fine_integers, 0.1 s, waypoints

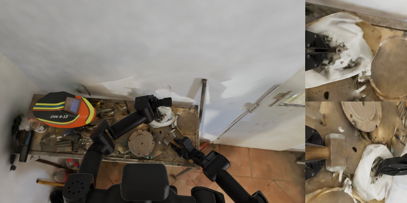R 343 -160 27, 47 51 -72, 73 -69 -1, 25. L 522 -45 35, 3 -27 -96, -99 -11 0, 7. Camera 50 -25 1282, 41 2 -91, 7 -100 2
34347,-16025,2712,-24450,-10489,-9830,2548,52250,-4530,3473,21948,-19602,3077,723

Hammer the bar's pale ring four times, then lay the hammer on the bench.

34480,-16220,2705,-24517,-10493,-9813,0,52286,-4547,3488,21970,-19589,3072,0
